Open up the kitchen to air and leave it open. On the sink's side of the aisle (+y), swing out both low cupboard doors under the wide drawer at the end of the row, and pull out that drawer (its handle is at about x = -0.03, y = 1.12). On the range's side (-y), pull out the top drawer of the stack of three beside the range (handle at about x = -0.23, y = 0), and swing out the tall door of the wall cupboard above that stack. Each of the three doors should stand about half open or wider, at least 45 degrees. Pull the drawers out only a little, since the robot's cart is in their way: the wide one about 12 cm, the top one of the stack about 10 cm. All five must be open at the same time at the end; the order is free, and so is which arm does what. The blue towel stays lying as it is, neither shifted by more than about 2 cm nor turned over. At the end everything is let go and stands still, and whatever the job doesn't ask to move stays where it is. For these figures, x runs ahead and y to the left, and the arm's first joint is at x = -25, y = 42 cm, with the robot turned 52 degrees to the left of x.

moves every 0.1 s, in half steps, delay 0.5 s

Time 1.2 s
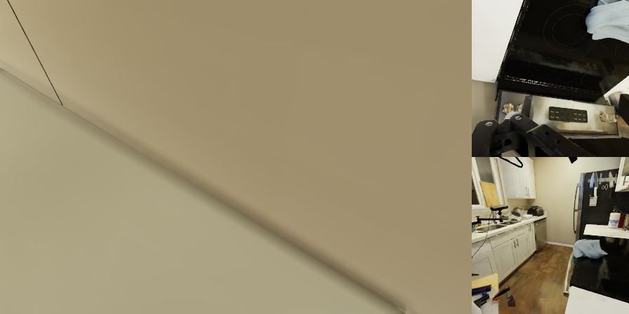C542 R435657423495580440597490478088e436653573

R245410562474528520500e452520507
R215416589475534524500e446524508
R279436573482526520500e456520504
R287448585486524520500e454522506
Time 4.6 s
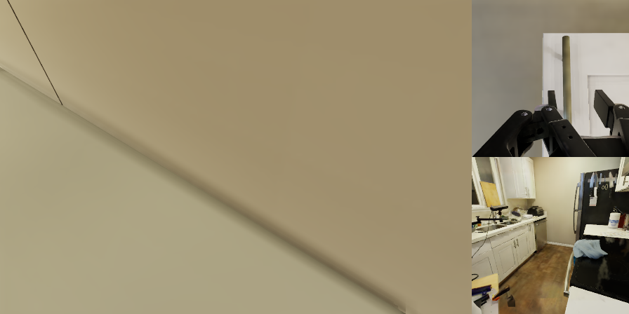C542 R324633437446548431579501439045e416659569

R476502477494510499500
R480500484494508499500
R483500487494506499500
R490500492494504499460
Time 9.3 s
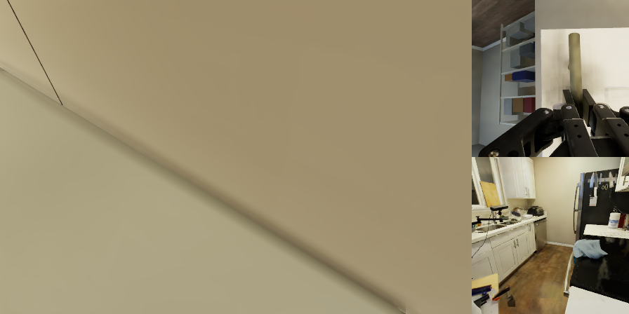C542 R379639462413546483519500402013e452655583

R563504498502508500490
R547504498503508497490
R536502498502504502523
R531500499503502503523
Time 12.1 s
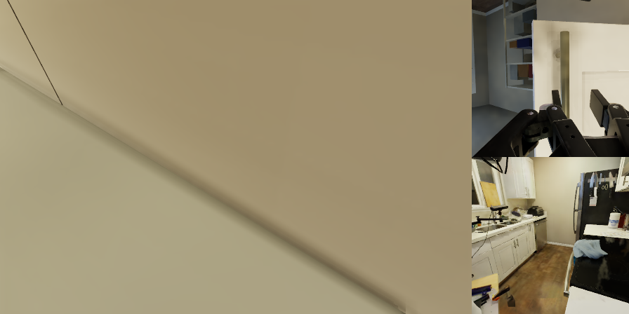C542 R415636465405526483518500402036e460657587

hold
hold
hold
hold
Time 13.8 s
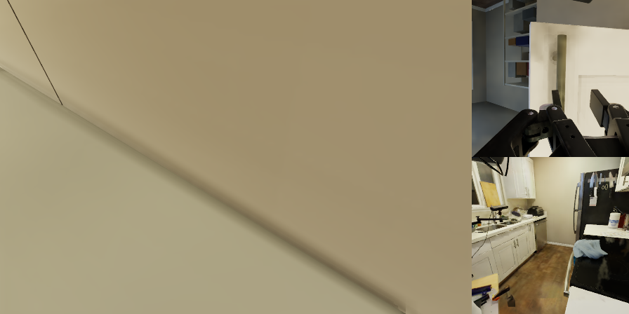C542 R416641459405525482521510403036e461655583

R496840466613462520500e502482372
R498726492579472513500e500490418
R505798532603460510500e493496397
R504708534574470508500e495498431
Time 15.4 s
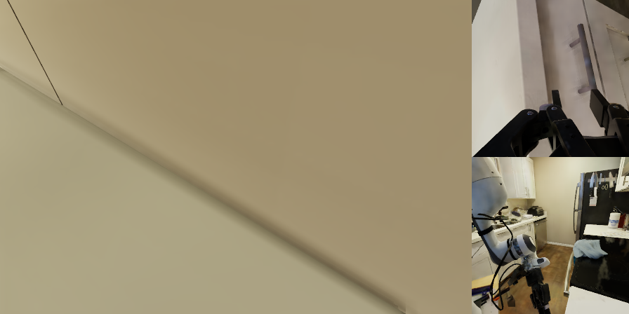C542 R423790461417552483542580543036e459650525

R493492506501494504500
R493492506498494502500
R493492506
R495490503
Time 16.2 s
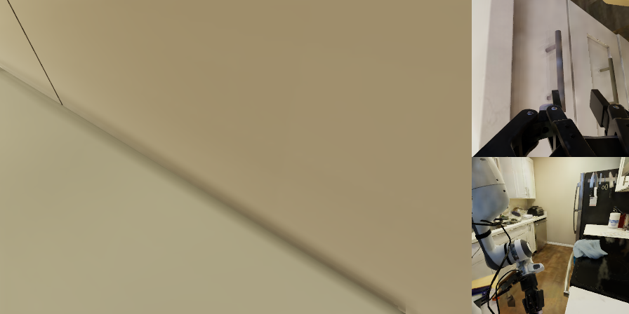C542 R425796467419556483540574554036e458650522

hold
hold
hold
hold
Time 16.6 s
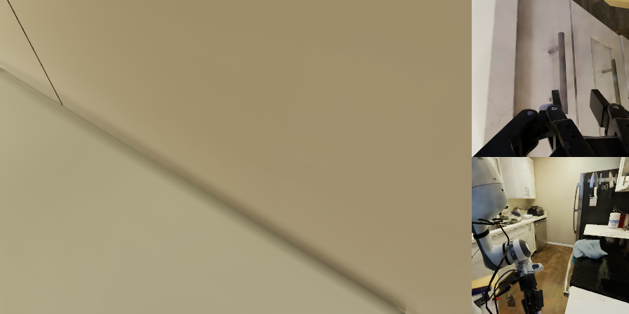C542 R424795467418555482539575554036e458650524

hold
hold
hold
hold
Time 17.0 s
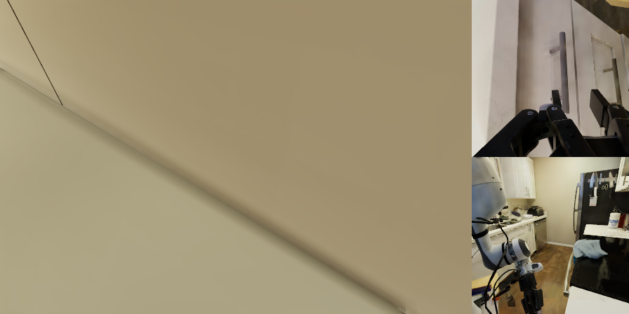C542 R424794467419555482539575553036e458650524

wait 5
R489512496500502502500
R478520493
R456538485499504506500
R434552478500506508500
R429560475500508510500
R424570474500512510500
R422576471499514515500
R426572472499512515500
R420572473500516518500
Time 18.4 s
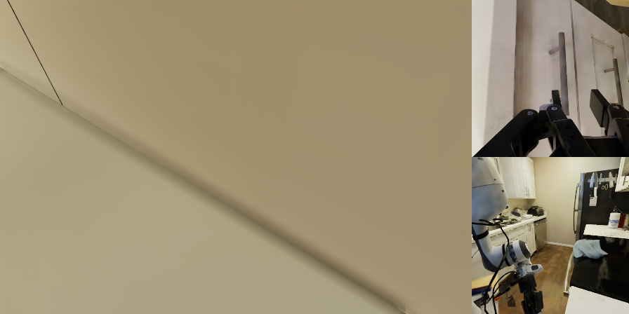C542 R421797467418553481538577552036e456652519

R414572474499518521500
R421562477499518521500
R430552481500516518500
R440544487500516516500
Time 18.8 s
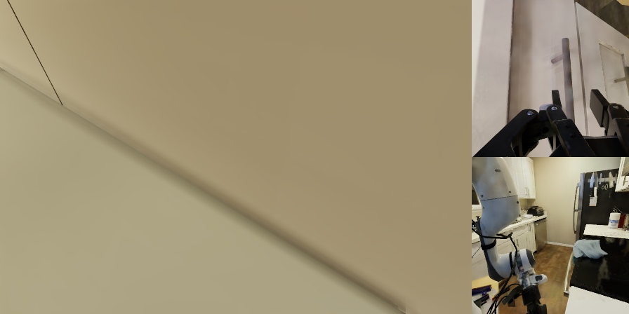C542 R411804464414549485536579549036e449658506

R450532489499514515500
R457522491501512514500
R468514493500508510464
R477508497502506508464
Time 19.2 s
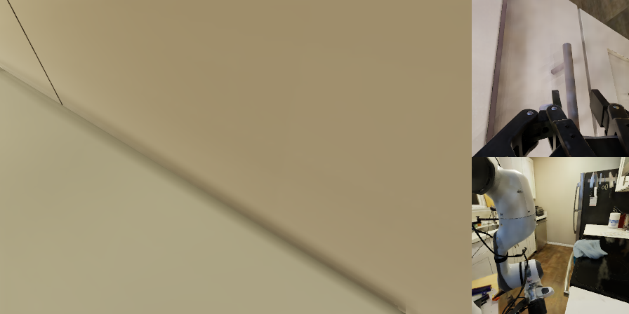C542 R401812463409541493534582545036e443668493

R484504500501504506466
R488504501501502506476
R494512508502502502487
R494512508502502502487
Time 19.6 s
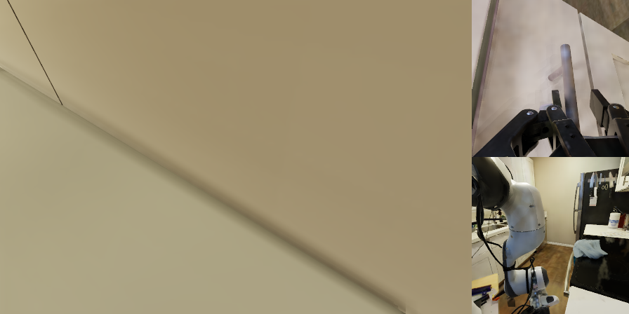C542 R396815461407537497532584543034e440674488

R494512508502502502487
R494512508
R494512508
R494512508
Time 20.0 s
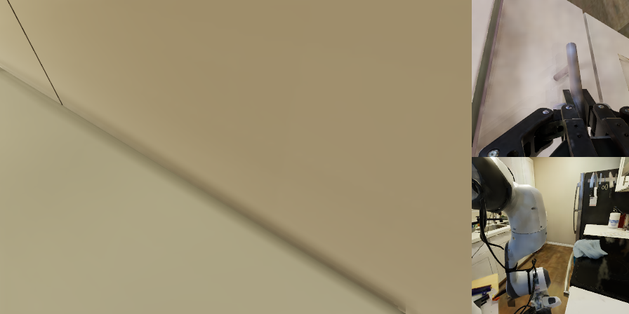C542 R395815460406535498531585542013e440675487

R494512508
R502512520
R512510534
R530510559504504501490
R547510582504504501490
R556510594506504501490
R565510606506504501490
R568510610506504499490
R555510590505504497490
R545510574503504497490
R536510561503504497490
R529508549503504497490
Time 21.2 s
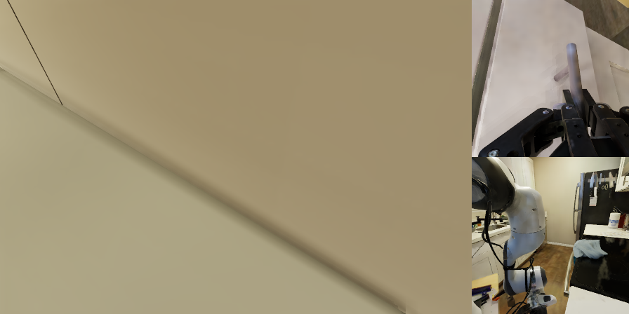C542 R400814468406534499530585543013e443675486

R524508544
R518508535
R515508529
R515506523505502495521
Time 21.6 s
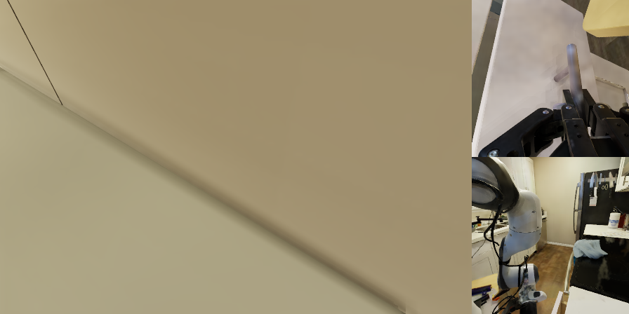C542 R407814478406533500530585543013e446675486

R517504521508502492521
R530498516517502484521
R541490509527502475519
R549476501532498468515
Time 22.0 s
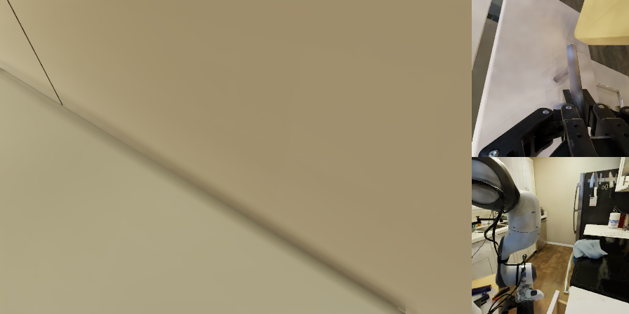C542 R409814480406533501531585543013e447675486

R552462496533494464506
R567452489523492464511
R574440483516490472506
R572438484509490477505
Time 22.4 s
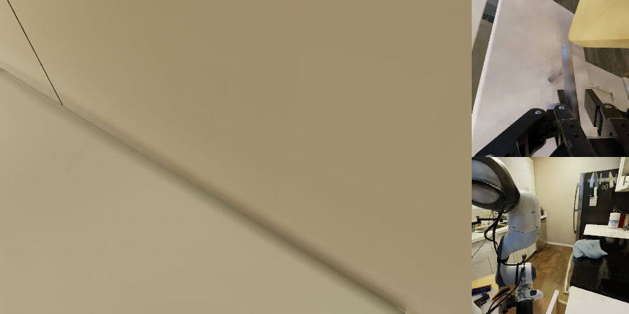C542 R411816482407537504535581547034e447673488

R573434479506488482506
R571434480504488483506
R565438481502490483505
R565436479500490484504
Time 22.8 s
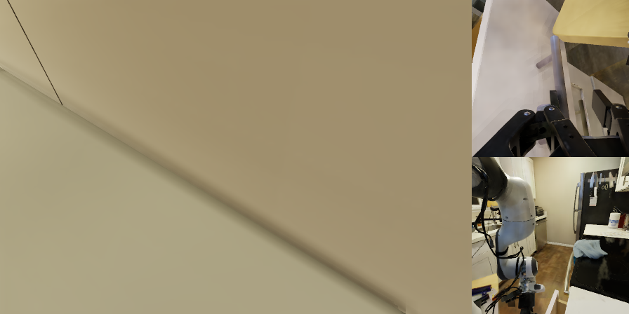C542 R421814481415552510548567557046e447666495

R563438480499488486500
R557440481497488488500
R538450485498490492500
R528454489499490494500
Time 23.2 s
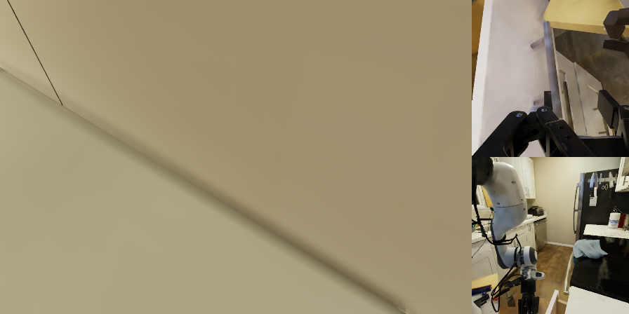C542 R435808478421560509553560560052e452659505

R524460490499492496500
R524462490499492496500
R523464491499492496500
R519466492498492498500
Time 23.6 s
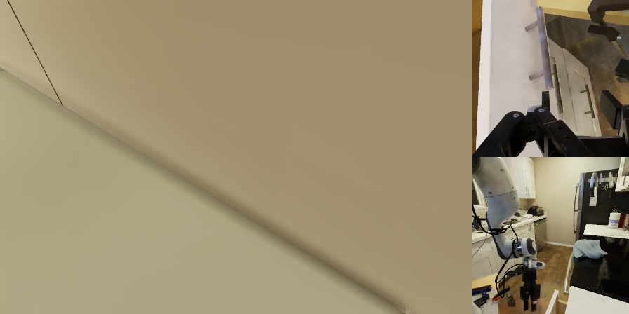C542 R445803475426567507556556561056e457654513

R514468491498492498500
R512470491498492500500
R512470491500492500500
R513472493500492500500
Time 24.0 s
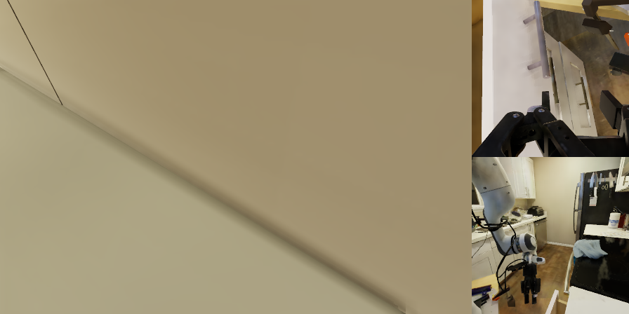C542 R450801474428570507558554561056e459652518

R510472492500492500500
R506474490498492500500
R502476491498494500500
R498478492498494502500
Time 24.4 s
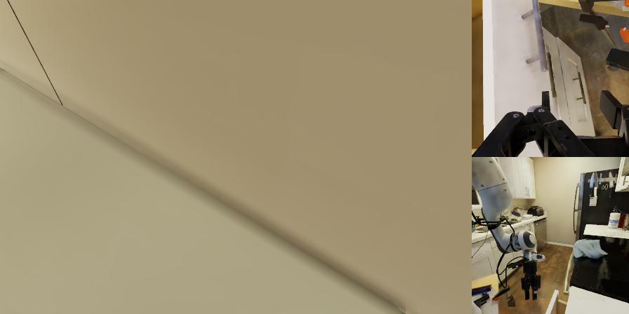C542 R453799473430571506558553562056e461651521

R497480495498494502500
R497480495498494502500
R497482497498494502500
R498486498
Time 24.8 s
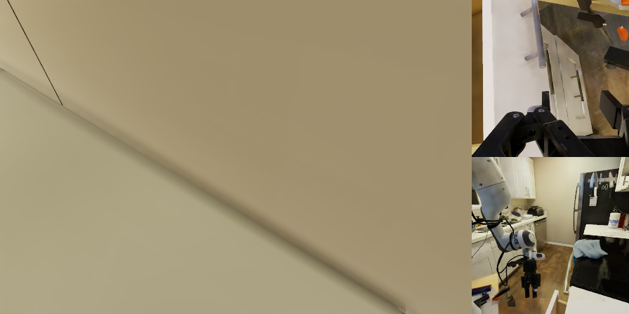C542 R454798472431572505559552562056e462651522

R497492503
R497498505
R499502504
R500504502
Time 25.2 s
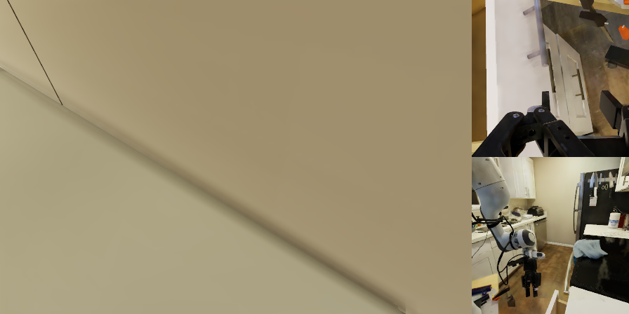C542 R454797471430572504557553563056e462650524

hold
hold
hold
hold
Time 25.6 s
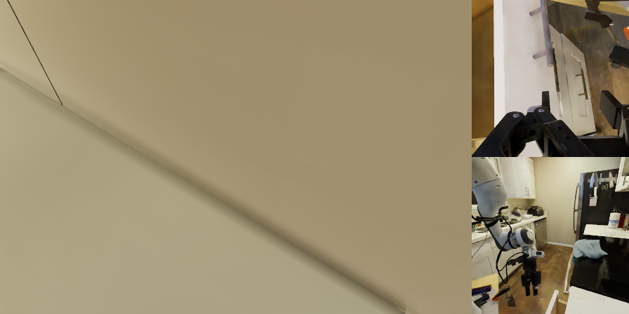C542 R454795472429571502556554563056e463650527

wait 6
R506504501e498502490
R519510502503502495500e497504486
R541516507506504490500e497506478
R569526513511504485500e497510468
R597534523516504480500e499514457
R624542533519504475500e502518446
R646548545524504472500e505524433
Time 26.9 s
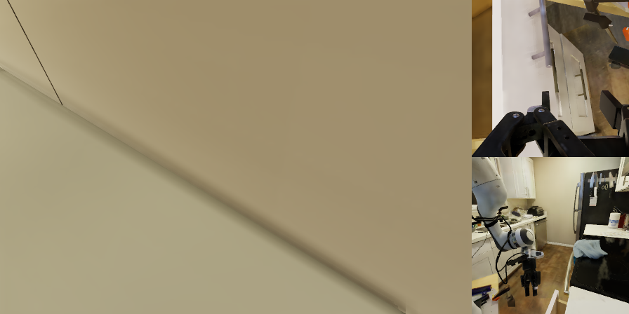C542 R454796472430571503556553564056e463650526

R665552559530506469500e509532424
R683554575535508465500e516540414
R700554594541510462500e524550406
R712552612545512463500e535558402
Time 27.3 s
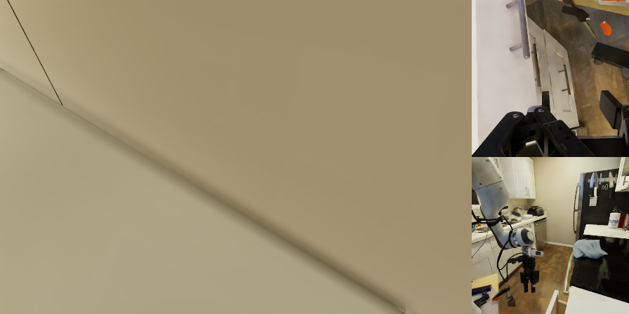C542 R466800476437577508563544565056e464651522

R720548631551514464500e547570399
R726542648554516465500e561580398
R726536664558518468500e573592404
R721532678561520472500e586602411
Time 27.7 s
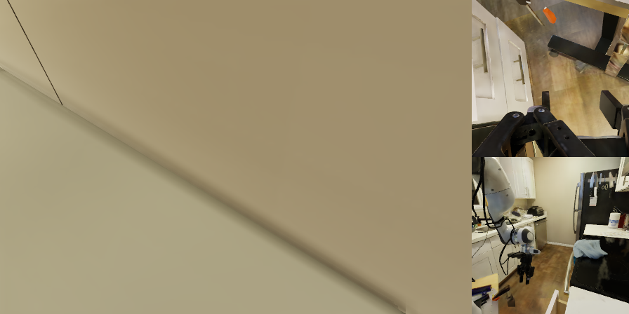C542 R493807487453585523571522567056e466655513

R713528690562522476500e599614420
R703526698563524482500e610624434
R690526707565526487500e618632449
R677528710564528494500e624640466
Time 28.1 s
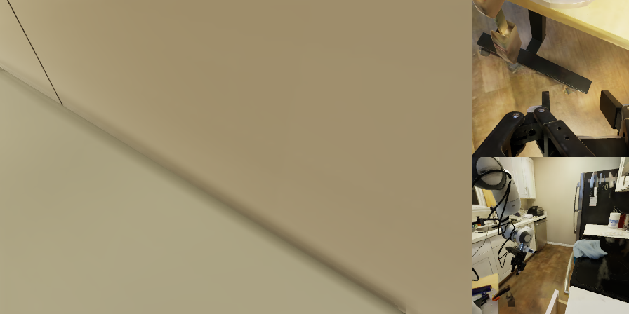C542 R527812508473584547578491562056e474664502

R661534712562530500500e627646483
R642544712559530507500e628652502
R623552710556530512500e624654521
R604564704551532517500e619656539
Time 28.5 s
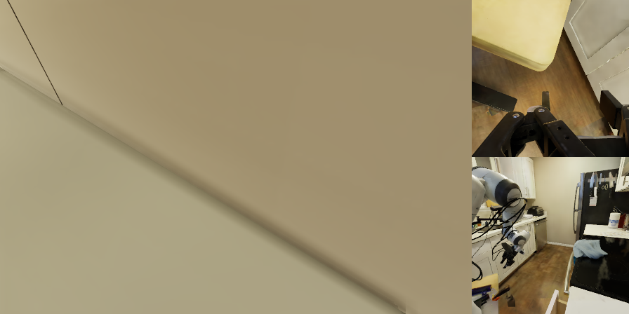C542 R558813539491568573581463545056e487678494

R584574698546532522500e610654553
R564586691541530528500e599650566
R545594682536528531500e587646577
R529604672530528534500e574640584
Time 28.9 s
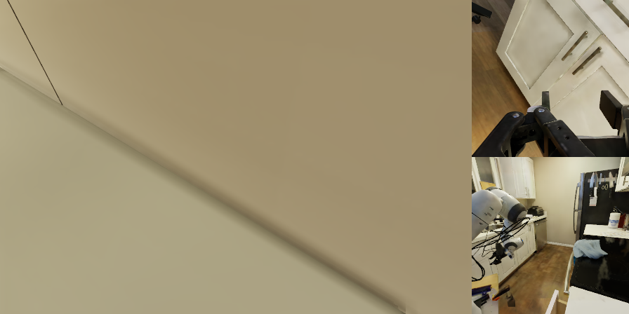C542 R581815571504543590586453518056e504696493

R511610659524526535500e563632588
R496614646520524534500e549624589
R483612633516522533500e538614588
R475610618511520532500e529602584
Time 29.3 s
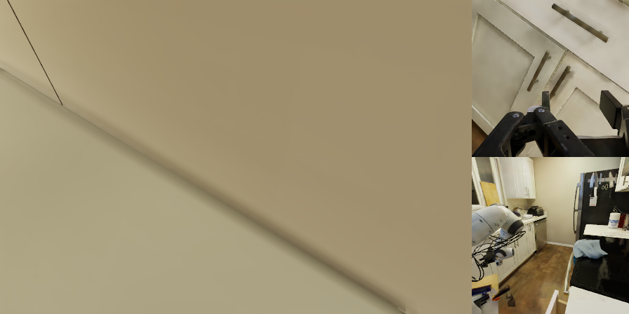C542 R592823601516523596592462493056e518715500

R468604604509516531500e520590580
R466594586506512527500e514576571
R466582569503510524500e510562561
R473568551502508518500e507546550
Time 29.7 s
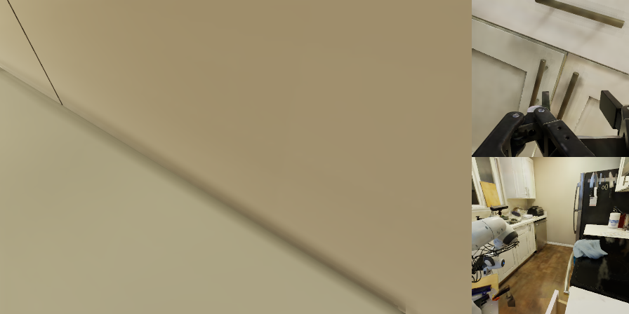C542 R592836624526515595595480477056e527732512

R479550533499504515500e504532536
R486534520500502508500e504518526
R490524510499500506500
R491516506
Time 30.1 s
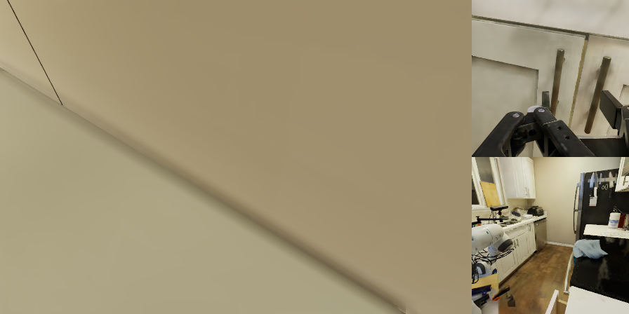C542 R588848638532514594595494469056e529743521

R487514507
R486514509
R484514510
R486512509
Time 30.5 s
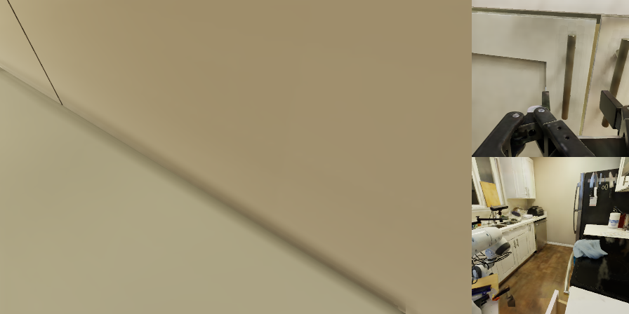C542 R586853642534515593594498466056e530748524

R489508507
R497504503
hold
R503498497
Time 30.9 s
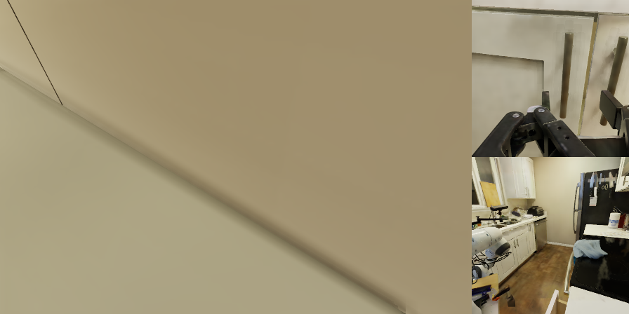C542 R586854642534515593594498466056e530748525

R502496498
hold
hold
hold
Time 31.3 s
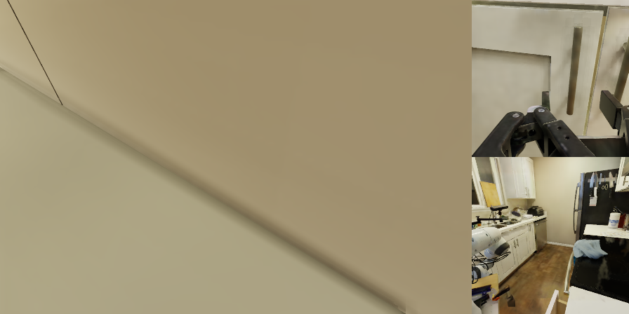C542 R585855643533516593594499467056e530748526

R501498506e501498506
R511500522500506500500e505502521
R525502546500514500500e508508543
R538504569500522498500e512516569
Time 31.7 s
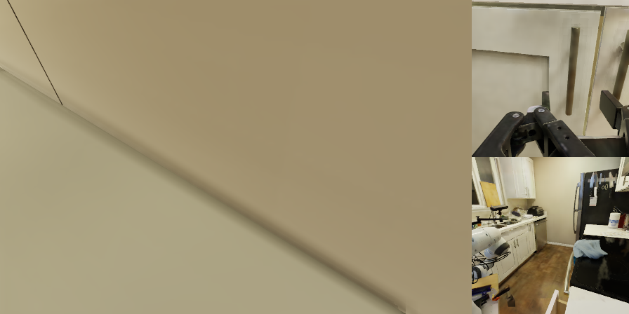C542 R585855643533516593594500466056e530748527

R545510588499526496500e510522588
R546516596497530497500e506530597
R543522591497530497500e501534594
R537524574495528497500e495534579
R529524547495522497500e494530555
R521520520495514497500e494524526
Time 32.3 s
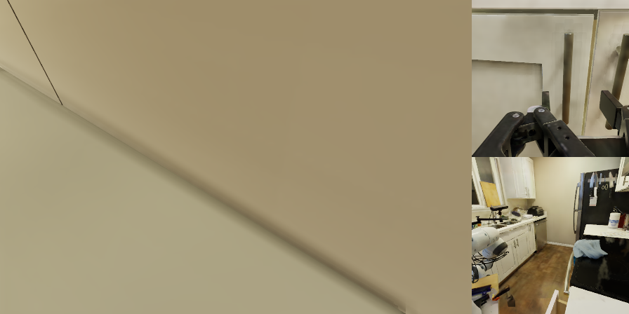C542 R590854650542515590591502458056e531749533

R515518501496508499500
R510514492496506499500
R506512490496504499500
R501512494
